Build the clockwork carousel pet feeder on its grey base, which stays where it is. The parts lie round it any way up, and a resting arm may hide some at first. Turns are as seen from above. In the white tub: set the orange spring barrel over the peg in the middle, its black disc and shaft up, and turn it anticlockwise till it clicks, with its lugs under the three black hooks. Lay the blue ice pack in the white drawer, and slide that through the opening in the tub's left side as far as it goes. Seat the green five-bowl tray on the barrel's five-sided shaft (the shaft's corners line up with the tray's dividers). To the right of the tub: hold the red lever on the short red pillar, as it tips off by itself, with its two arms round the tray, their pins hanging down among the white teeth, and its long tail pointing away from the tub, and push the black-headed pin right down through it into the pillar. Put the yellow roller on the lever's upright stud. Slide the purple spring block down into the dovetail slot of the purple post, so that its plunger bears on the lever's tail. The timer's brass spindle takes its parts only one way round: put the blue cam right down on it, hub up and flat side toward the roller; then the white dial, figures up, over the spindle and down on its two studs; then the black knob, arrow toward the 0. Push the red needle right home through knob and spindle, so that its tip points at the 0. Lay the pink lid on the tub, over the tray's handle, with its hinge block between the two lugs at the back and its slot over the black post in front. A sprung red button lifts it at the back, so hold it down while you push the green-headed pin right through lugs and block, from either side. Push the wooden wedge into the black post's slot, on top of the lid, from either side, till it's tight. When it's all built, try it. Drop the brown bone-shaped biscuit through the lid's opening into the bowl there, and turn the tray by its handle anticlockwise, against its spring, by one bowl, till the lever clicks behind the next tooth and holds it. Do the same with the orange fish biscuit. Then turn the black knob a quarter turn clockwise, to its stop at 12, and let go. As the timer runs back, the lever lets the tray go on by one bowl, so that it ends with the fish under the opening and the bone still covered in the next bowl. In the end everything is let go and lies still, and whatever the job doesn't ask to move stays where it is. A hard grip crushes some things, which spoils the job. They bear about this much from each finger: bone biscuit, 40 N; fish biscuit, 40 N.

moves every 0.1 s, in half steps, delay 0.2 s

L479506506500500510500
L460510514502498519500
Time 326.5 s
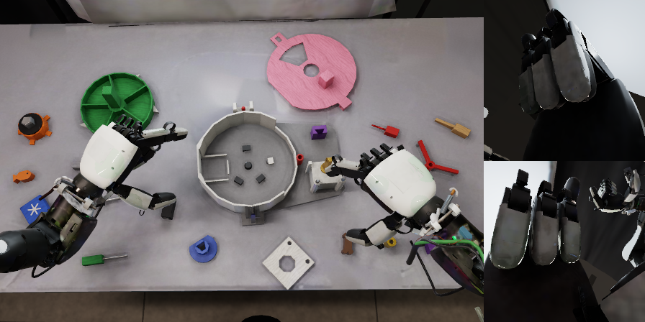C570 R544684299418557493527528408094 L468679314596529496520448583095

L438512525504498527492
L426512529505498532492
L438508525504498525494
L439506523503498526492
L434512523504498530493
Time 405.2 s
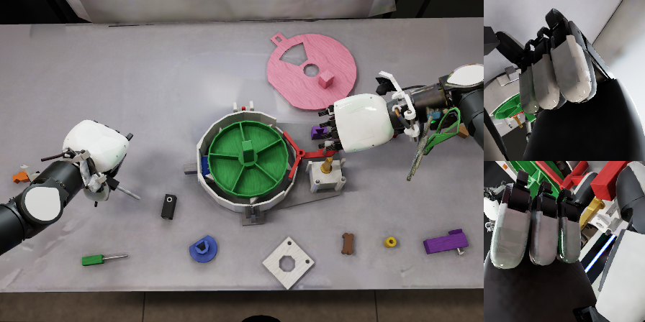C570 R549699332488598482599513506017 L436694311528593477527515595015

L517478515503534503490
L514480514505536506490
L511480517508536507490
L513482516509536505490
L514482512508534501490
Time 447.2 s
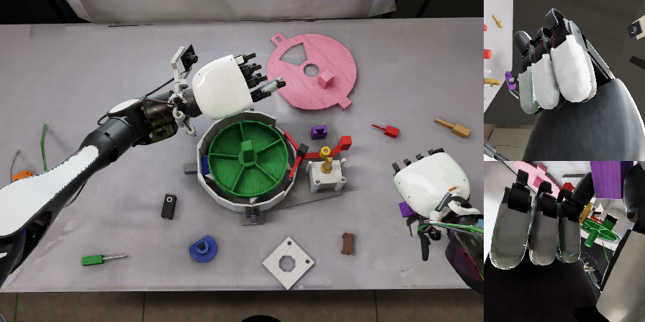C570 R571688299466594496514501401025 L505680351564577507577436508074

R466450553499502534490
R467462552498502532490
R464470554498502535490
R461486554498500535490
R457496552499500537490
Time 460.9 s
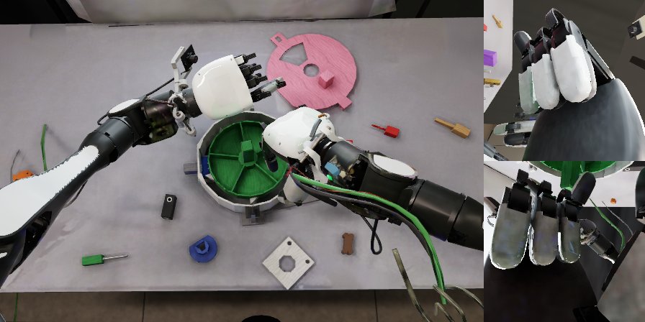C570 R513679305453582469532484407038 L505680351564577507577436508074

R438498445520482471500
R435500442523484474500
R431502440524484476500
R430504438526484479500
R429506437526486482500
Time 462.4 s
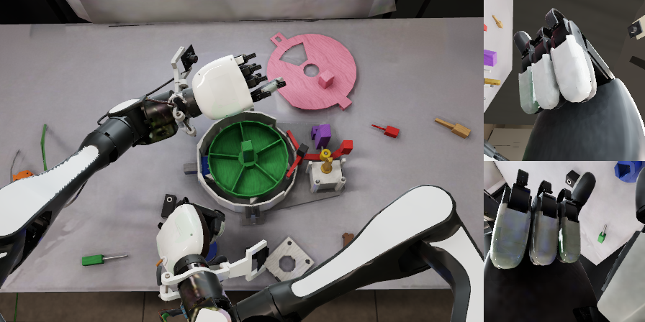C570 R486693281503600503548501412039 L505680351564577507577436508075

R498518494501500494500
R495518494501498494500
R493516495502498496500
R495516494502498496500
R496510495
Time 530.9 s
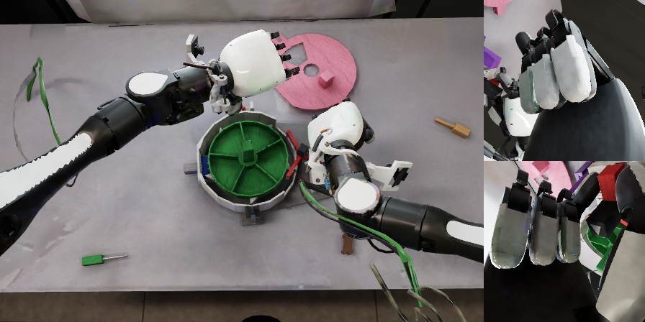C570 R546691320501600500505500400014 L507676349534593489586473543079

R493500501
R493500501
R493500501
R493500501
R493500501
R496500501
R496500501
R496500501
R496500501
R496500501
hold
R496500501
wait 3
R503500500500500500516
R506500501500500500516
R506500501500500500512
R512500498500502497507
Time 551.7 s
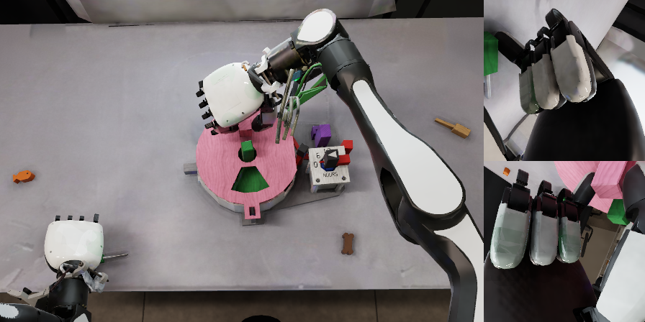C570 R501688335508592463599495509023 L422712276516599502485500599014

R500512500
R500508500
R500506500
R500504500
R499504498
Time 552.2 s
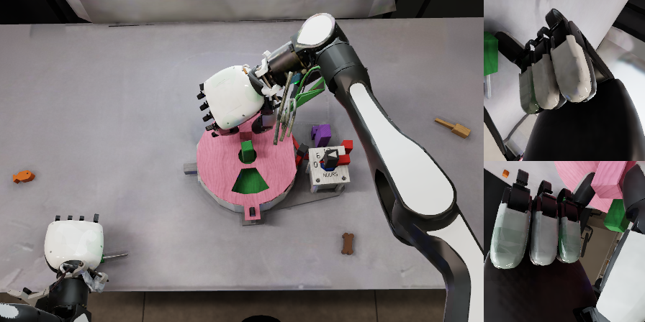C570 R501690335508592462599496509023 L422712276516599502485500599014

R499504498
R500504500
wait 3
R500500500500498500519
R500500500500498500519
R500500500500498500515
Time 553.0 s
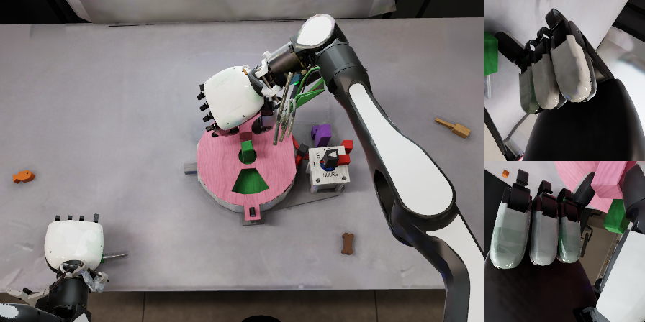C570 R501691335508592463599495509023 L422712276516599502485500599014

R500500500499500498509
R503500500499500498507
R501500502500500500506
R500498500500500500505
R500500500500500500505
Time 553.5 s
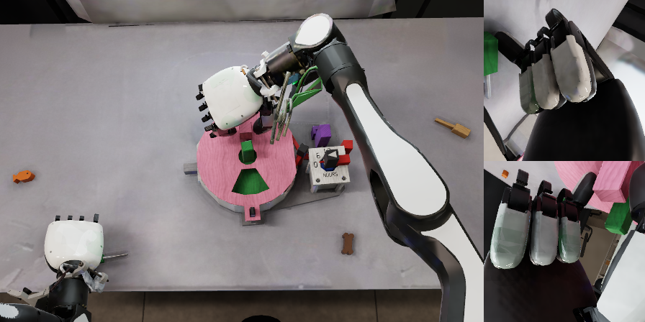C570 R500691335508592462599495510030 L422712276516599502485500599014

R503484503 L501486502
R504470505 L501470502
R505452506504500502500 L495458517497502500490
R509444505507498502500 L488452533494502502490
R522452508514496504475 L477456557493500503490
R533464509519494505475 L469462573491498502490
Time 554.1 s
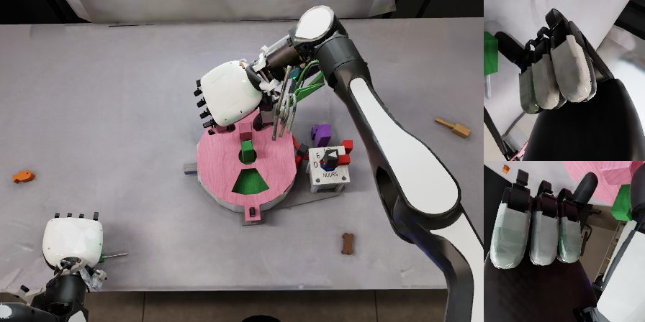C570 R500685335508592463599495511031 L423708277517599499486504599014

R535476508517496505484 L471472567494498502490
R538488506518496506495 L472474571494498499490
R539496504523494507500 L475480574490498498490
R540498501521494507500 L478482572490496498490
R544512501519492505500 L482482576492496496490
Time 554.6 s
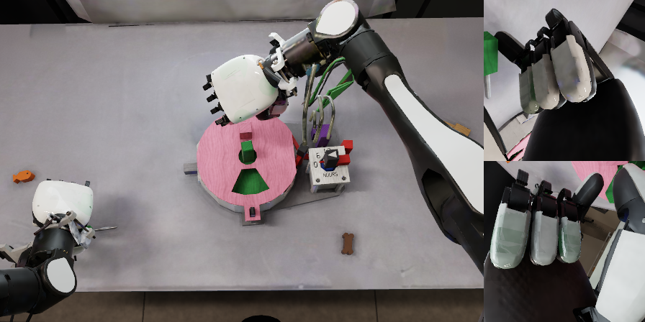C570 R506678337505598481598499517010 L417703291515598486488516598014

R547524504523492507500 L487484580489498493490
R538522500517496505500 L495488563492498491490
R534534498510500502500 L499490562494496489490
R530544502511498504500 L491490569492498493490
R520548499 L496490578491496489490
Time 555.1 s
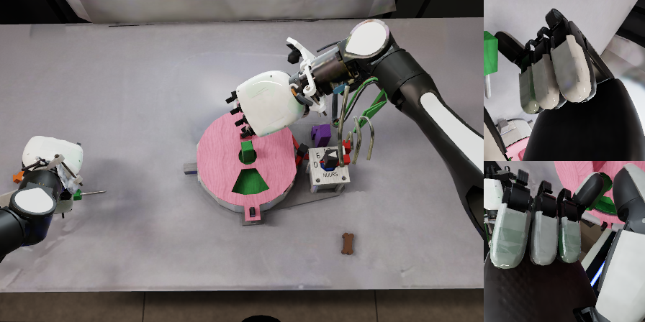C570 R513682337501600496597500524010 L412699305514596478487524596014

R513542497 L493490577492496491490
R503522500 L495490576491494489490
R498508501 L495492576490494490490
L497492579490494490490
L496492578488494492490
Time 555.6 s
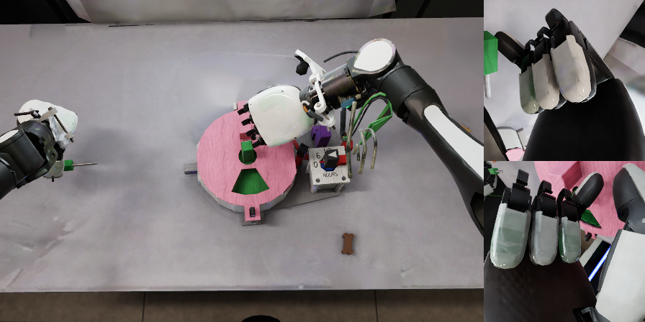C570 R516690337500600500597500525010 L407696323515593466490536593014

L499494575488496492490
L503496567488496492490
L509498547492496493490
L510500538495496494490
L502498534495500497490
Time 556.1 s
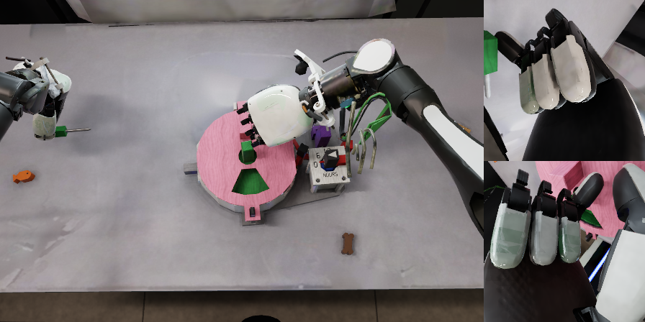C570 R516690337500600500597500524010 L403694338519589458490544589014

L502498532495498497490
L503498520
L505500516496498498490
L503500516
L501500517496500498490
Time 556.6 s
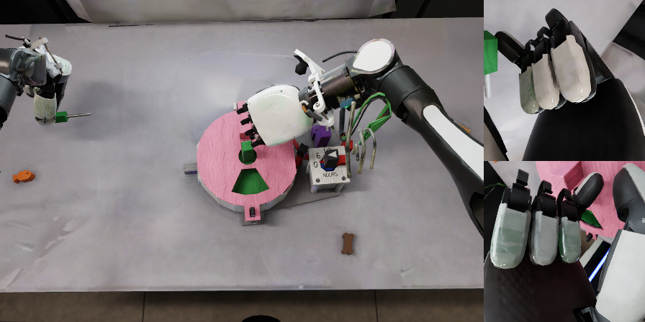C570 R516690337500600500597500524010 L403693344520587454491548587014

L503498516
L504500512
L506500511497500497490
L504498512
L505498509
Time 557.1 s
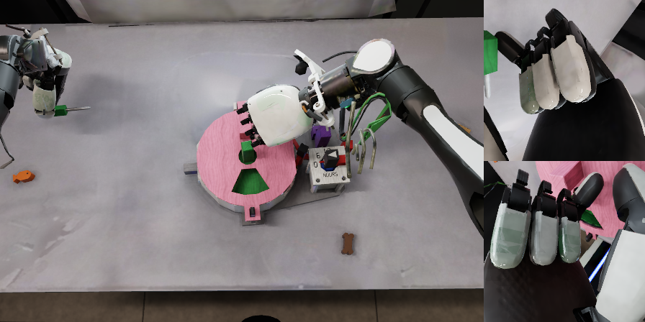C570 R516690337500600500597500524010 L402693347519585452492550586014

L507500505
L503502500
hold
hold
hold
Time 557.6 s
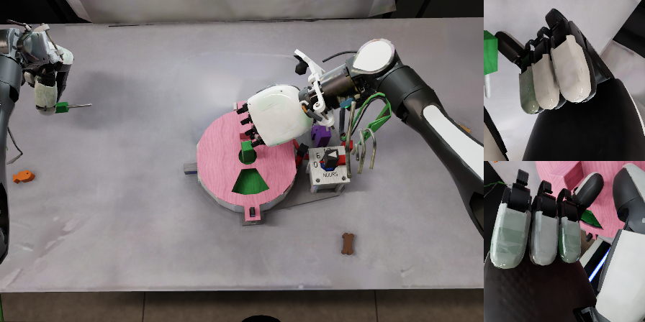C570 R516690337500600500597500524010 L403693349521585452492551586014

hold
R500506500 L523502500
R501514502 L544502501
R501518502 L564504500
R500518500 L577506500
R499516498 L577506500498506501490
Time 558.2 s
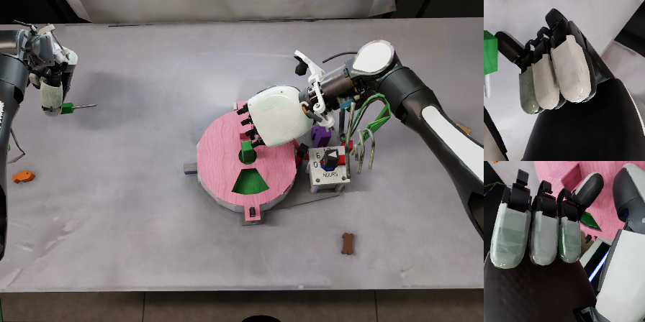C570 R516692338500600500597500524010 L409693348523585452490551585014

R499512498 L575506501498506501490
R500510500502500499500 L578506501
R500508500 L580506500500506500490
R500506500 L565504501500508500490
R500506500 L565504501500506500490
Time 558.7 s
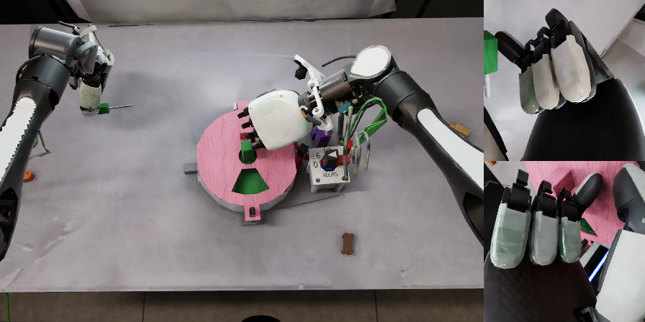C570 R516694338500600501597500524010 L427695349522585452491551586014

R499506498 L571506499
R499506498 L578506499
R499506498 L561504500
R497504497 L565506501500506497490
R497504497 L571506499
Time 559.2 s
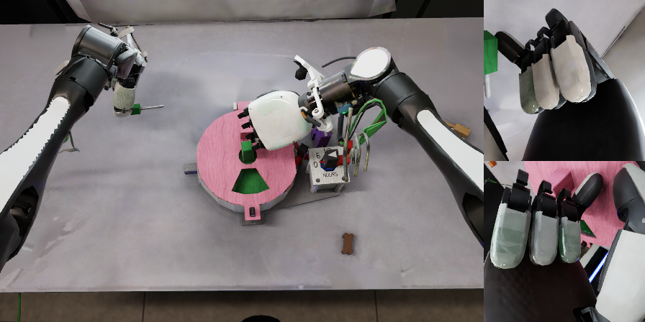C570 R516695338499600501597500524010 L440696349522585452492551586014

R499504498 L577506500
R499504498 L560504501
R499504498 L561504500
R499504498 L557504500
L550504501
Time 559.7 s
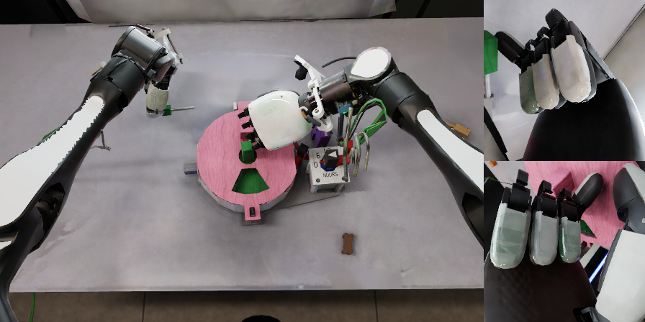C570 R516695338499600501597501524010 L457697348522584451494551586014

R499504498 L542502502
R499502498 L531502501
L527502501
L522502502
L520500502
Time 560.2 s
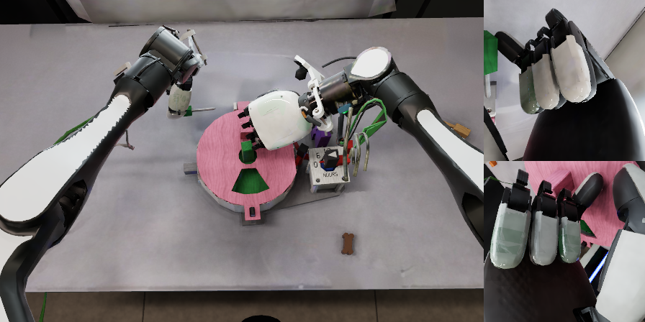C570 R516695338499600501597501524010 L465698349522584451495551586014

L520500502
L518500501
L516500500
L514500502
L513500503
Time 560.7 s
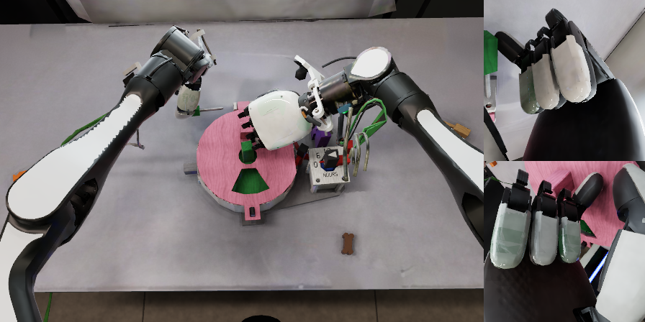C570 R516695338499600501597501524010 L469698349522584451494551586014

L507500502
L506500501
hold
hold
hold
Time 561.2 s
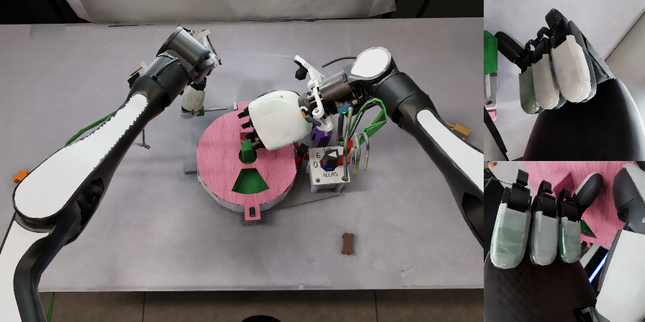C570 R516695338499600501597501524010 L470698349522585451495551586014

hold
R500504500
R499506498
R499508498
R500510500
R500510500
R500508500
R500510500
R500508500
R499508498
R499510498
R500508500
R500508500
R499510498
R499510498
R500508500
R500508500
R499508498
R502496499
R502482499
R497468500501500502500
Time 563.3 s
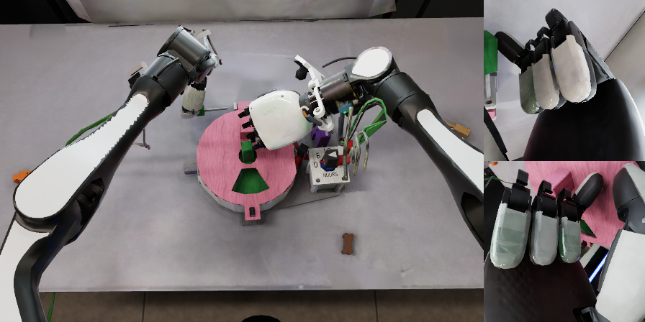C570 R516695338499600501597501524010 L470698349522585451494551586014

R494452499502500506500
R483446498504502517500
R475446497507502525500
R468456495509504531500
R460460491512506537500
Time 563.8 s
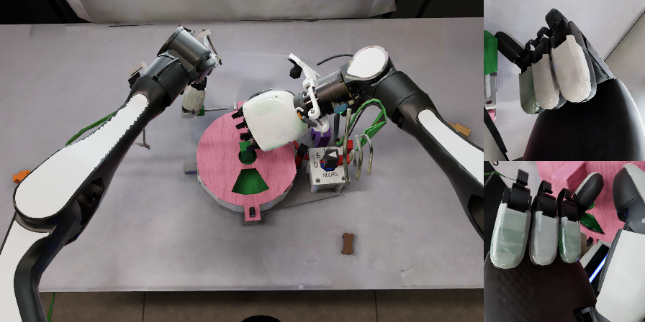C570 R513690337496600504597503525010 L470698349522585451494551586014

R462470487509506537500
R464472488505506532500
R462472487503502526500
R460476486503500523500
R477486493502502519500
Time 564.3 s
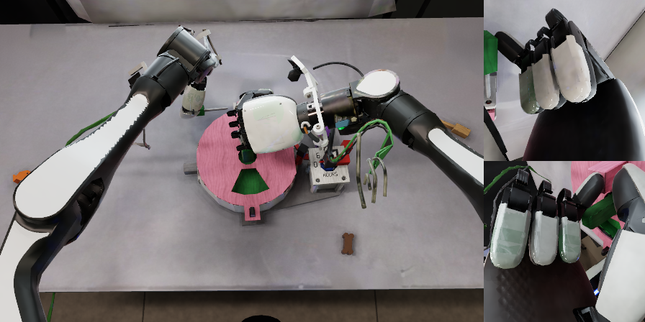C570 R503685335471595515594525523009 L470698349522585451494551586014

R487490497501502514500
R489486496500500510500
R487490497499500508500
R486496498499500508500
R487500497499498508500
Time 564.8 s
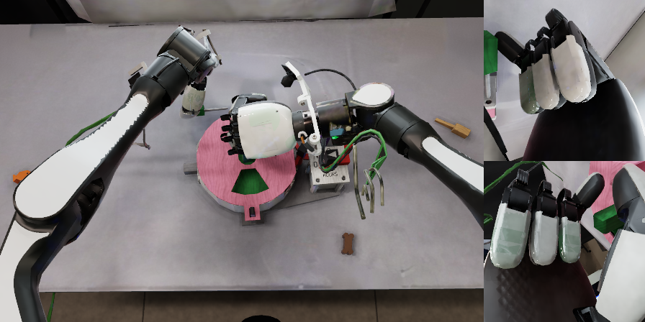C570 R501685335465592518592531523009 L470698349522585451494551586014

R486502496
R485504497
R485506497
R485506497
R485504497
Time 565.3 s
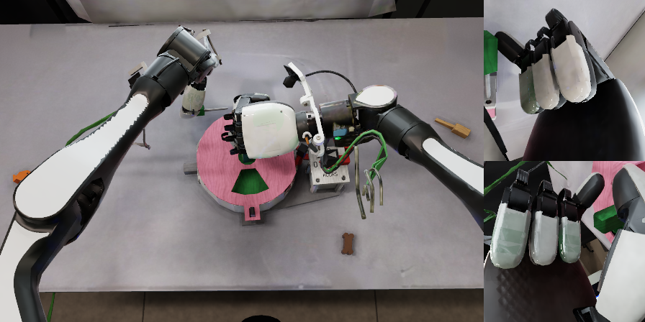C570 R502685335461590518591535523009 L470698349522585451494551586014

R485504497
R485504497
R485504497
R485504497
R485504497
R485504497
R485504497
R485504497
R485504497
R485504497
R485504497
R492504499 L503500500
R496504501500502500500 L506500501
R497504500 L511500501
R500504500 L514500502
L516500500
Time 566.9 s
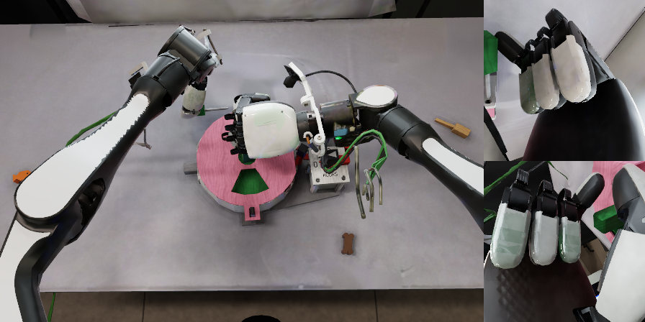C570 R502685335460590518591535523009 L471698349522585451494551586014

R500504500 L517500502
R500504500 L514500502
R498504501 L514500502
L513500500
L511500501
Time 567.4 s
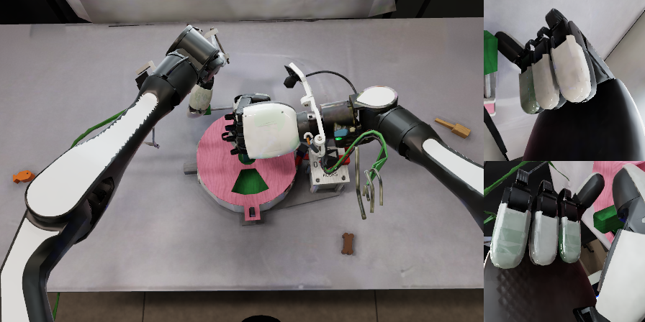C570 R502685335460590518590535523009 L474698349522585451494551586014

L508500501
L506500501
hold
hold
hold
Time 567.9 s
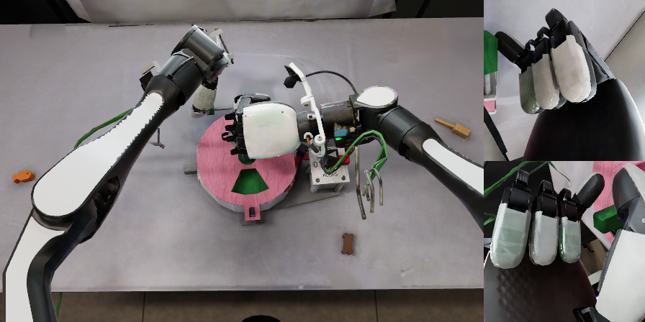C570 R502685335460590518591535523009 L476698350521585451494551586014

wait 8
L503500500
L506500501
L508500501
L511500501
L510500500
L508498501
L506498501
hold
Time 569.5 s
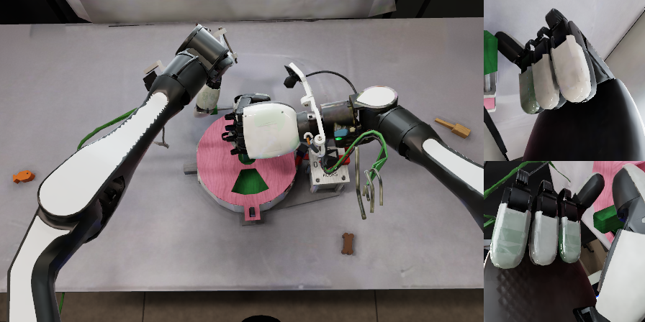C570 R502685335460590518591535523009 L477698350521585451494551586014

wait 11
L506500501502500499490
L514500502
L521500504
L528500503
L527502501
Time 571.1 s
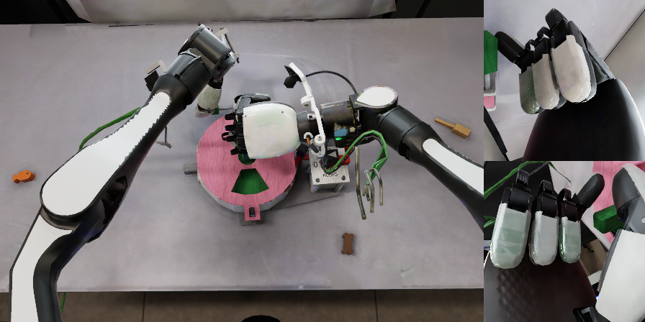C570 R502685335460590518591535523009 L479698350521585451494551586014

L521502501
L520502502
L518502501
L514500499
L511500501
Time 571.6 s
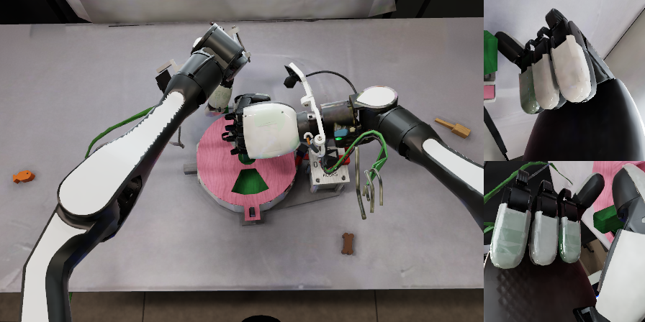C570 R502685335460590518591535523009 L483698350521585452494551586014

L511502501
L510502500
L507502499
hold
hold
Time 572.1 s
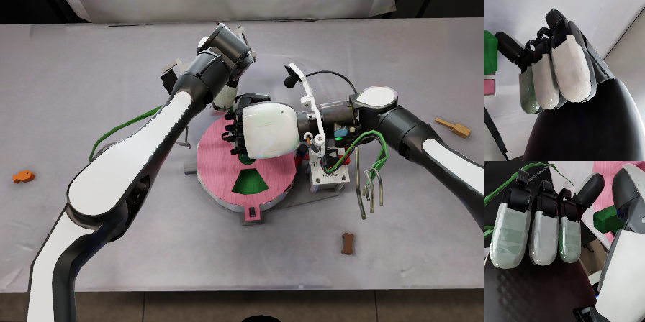C570 R502685335460590518591535523009 L485698350521585452494550586014

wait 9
L497500500502500499514
L492500499502500499508
L490500500500500500510
L492500499498500501508
L493500501498500501506
L493500498500502503505
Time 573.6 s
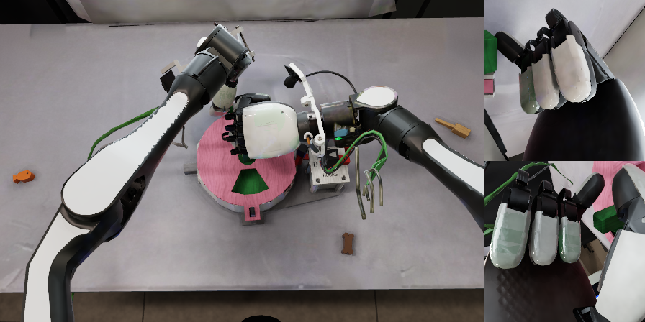C570 R502685335460590518591535523009 L485698350523585453494550587016

L492500499500500503505
L489498499498500504505
R497488500 L491488505
R497474500 L492478512
R508460501497506497500 L495464517502500499500
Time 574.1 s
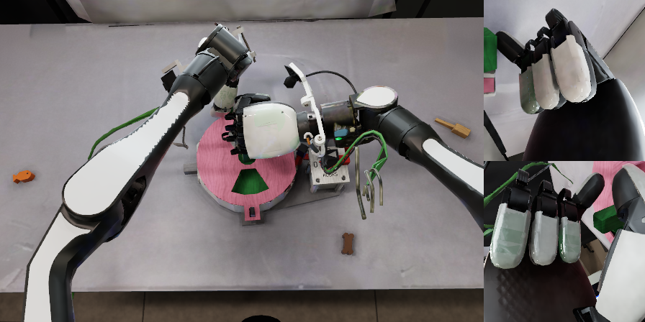C570 R502685335461590518591535523009 L485698351522585452495550586017

R520446502496510498500 L498458517
R545448505496520498508 L498454507499504493496
R573454514496530495508 L495452497500506490500
R591468514494538492511 L494456479502510486491
R594472512492540493511 L488462469502514486492
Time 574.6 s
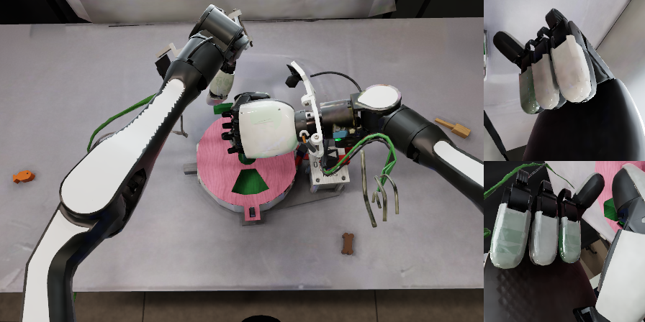C570 R506681333469594516595529512009 L485689353523584451499550587017

R566474509496528498509 L483476475501510492495
R566476509496528498513 L482486465501512489500
R575480507493536495512 L488488450502518483500
R558482505496526498510 L490492459502512486500
R563480508496528498512 L484498454500514484500
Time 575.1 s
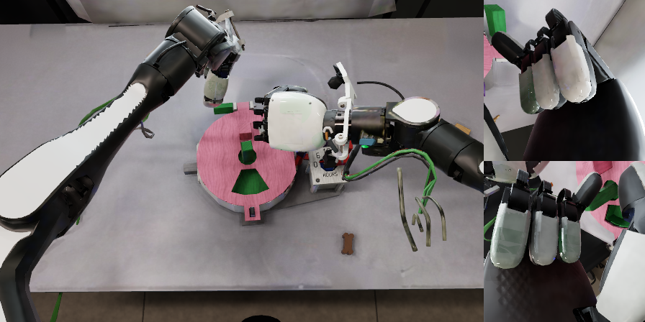C570 R522680334481597517597522485019 L485683344527582449516548586011

R572480506493536498510 L485502440501522479500
R555478505497526500508 L487502452500514484500
R561478505499528498507 L486504447500514484500
R568480505496536498506 L488502438501522479500
R552482504497526500506 L493500449499516483500
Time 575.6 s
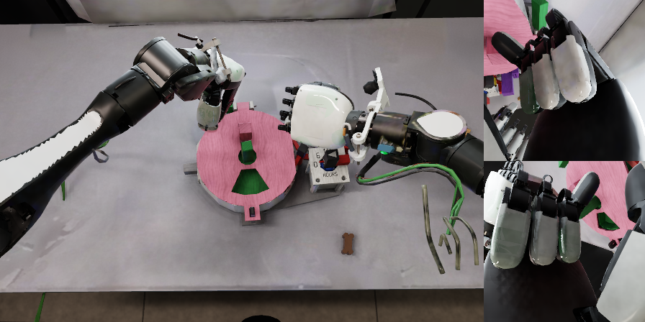C570 R535679335490598517592516464026 L485683334531578446535544583011

R559480506497528500505 L489500448499512483500
R568482505496536501505 L490500439502520478500
R552482504500528500500 L493500449499514483500
R559482504498530501500 L491502451497512484500
R568484502496536501500 L493504444502518480500
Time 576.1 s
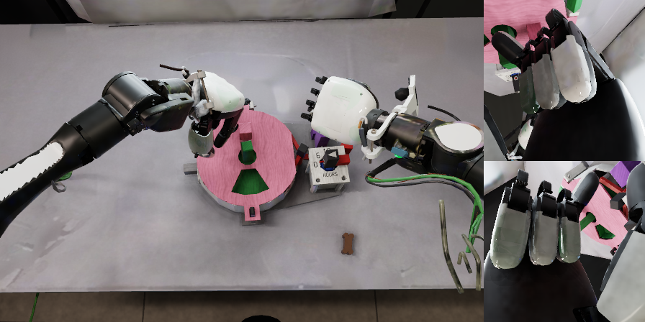C570 R546679335497599515582511444027 L486683321533573441555536575011

R579482503497542500500 L499510444498512478500
R587480507502544499500 L493520457497506484500
R585482504500546500500 L492526478499502493500
R581484502498546501500 L495528491
R580486500501544502500 L499518496
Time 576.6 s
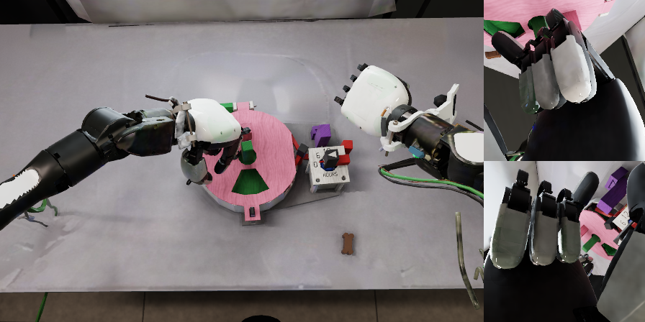C570 R564677335505599512559507419027 L485686310536569437568527568011

R580486500501544502500 L500508497
R584486502502544499500
R585486504503546500500
R577488503505544503500
R577488503506544501500
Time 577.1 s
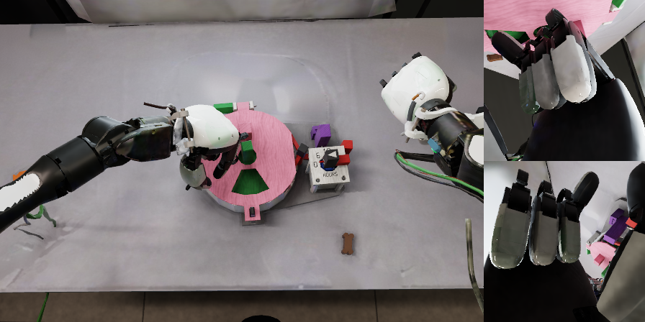C570 R581677335510599509527506404027 L485688310536569437568527568011

R578490501504544499500
R577490503506544501500
R569502503506542501500
R564514503506542501500
R551538503503540500500
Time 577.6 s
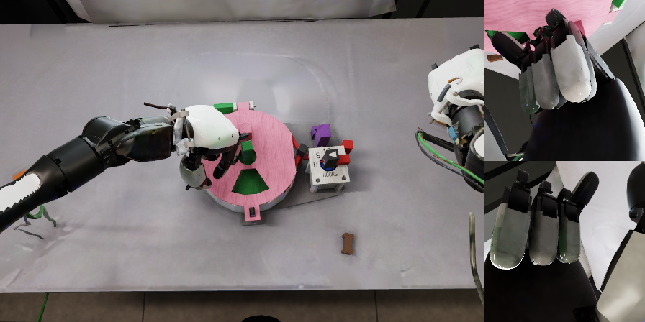C570 R599676336516598509491511401027 L485689310536569437568527568011

R538558503498538501500
R521550504496526501500
R511552504497522503500
R511550504500520503500
R511550501498520501500
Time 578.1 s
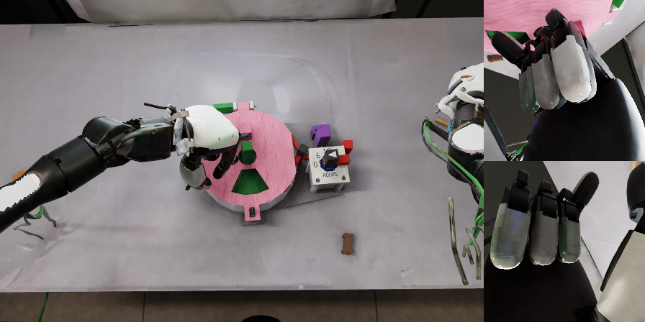C570 R608687336520598504465511407027 L485689310536569437568527568011

R508540501497516503500
R504526502498512504500
R504520502501510504500
R505516503501510504500
R507514502501510504500
